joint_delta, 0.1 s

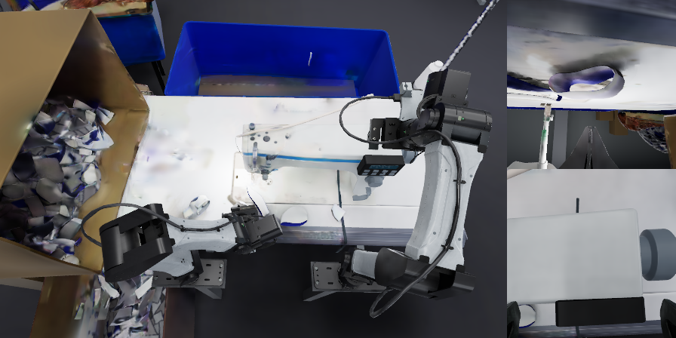R joints -14 76 99 -83 -6 -10, 274 -279 321, 50 -2 -86, -3 -100 1, 98. L joints -68 75 24 -25 -50 106, 193 94 50, 77 14 -62, -20 98 -2, 0. Camera -124 38 889, 47 1 -88, 3 -100 0

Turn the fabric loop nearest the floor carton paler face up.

L578428534413630437542
